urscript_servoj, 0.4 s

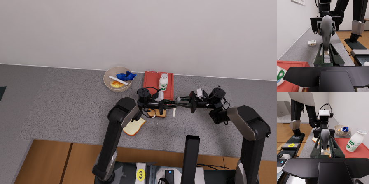R joints 24 117 -52 -69 66 -2, 337 -19 229, 0 100 0, 100 0 -1, 22. L joints -27 124 -50 -74 -62 6, 338 -5 188, 1 -100 0, -100 -1 0, 18. Camera -102 147 1002, 53 5 -85, 8 -100 -1
servoj([0.4130, 2.0443, -0.9020, -1.2022, 1.1562, -0.0406]) # right
rq_move(196) # right
servoj([-0.4731, 2.1602, -0.8670, -1.2914, -1.0771, 0.1094]) # left
rq_move(207) # left

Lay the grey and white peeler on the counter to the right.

servoj([0.4206, 2.0463, -0.9040, -1.2015, 1.1481, -0.0406]) # right
rq_move(241) # right
servoj([-0.4773, 2.1603, -0.8670, -1.2943, -1.0788, 0.1094]) # left
rq_move(121) # left
